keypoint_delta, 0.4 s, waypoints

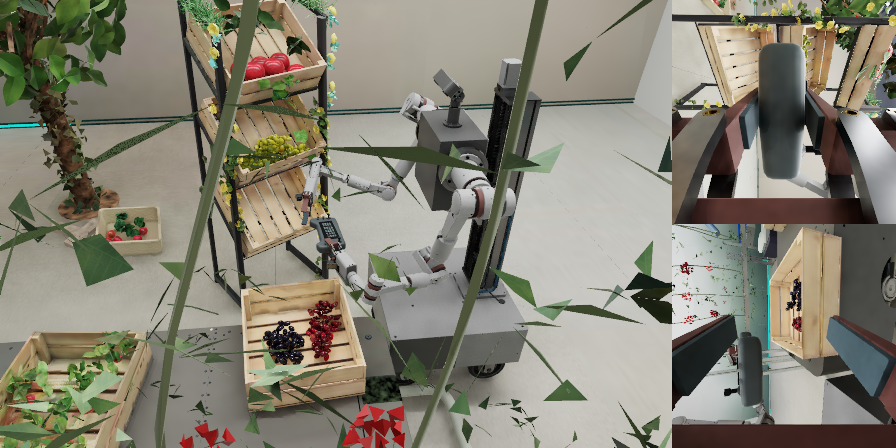R -131 1137 1702, -15 31 -94, -4 95 32, 77. L -27 1111 1484, -42 1 91, 0 -100 1, 33. Camera 1419, 0 56 83, 100 0 0

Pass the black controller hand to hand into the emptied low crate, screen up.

R542506484557419516563439457 L500500500500533500500467500
